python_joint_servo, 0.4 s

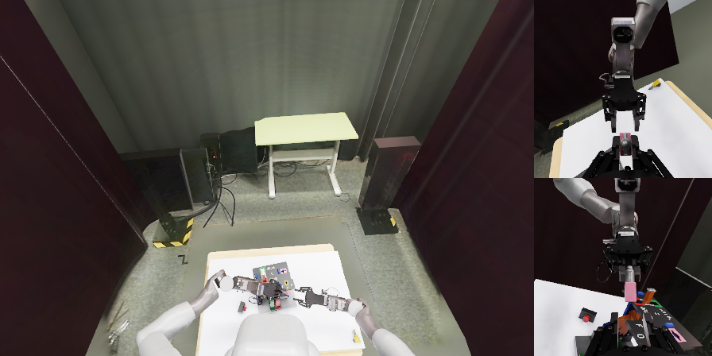R joints 3 50 -40 -76 34 -58 47, 333 -130 222, 25 97 6, 90 -25 36, 30. L joints -44 40 73 -91 -25 -18 -44, 336 -68 261, -14 -94 -31, -90 26 -36, 13. Camera -55 -9 1386, 71 -2 -71, -6 -100 -3
right.servo_j([0.056, 0.874, -0.691, -1.329, 0.597, -1.007, 0.819])
right.gripper.move(0.030)
left.servo_j([-0.764, 0.698, 1.271, -1.589, -0.429, -0.312, -0.769])
left.gripper.move(0.013)

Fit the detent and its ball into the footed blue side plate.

right.servo_j([0.035, 0.808, -0.624, -1.363, 0.527, -0.942, 0.815])
left.gripper.move(0.000)
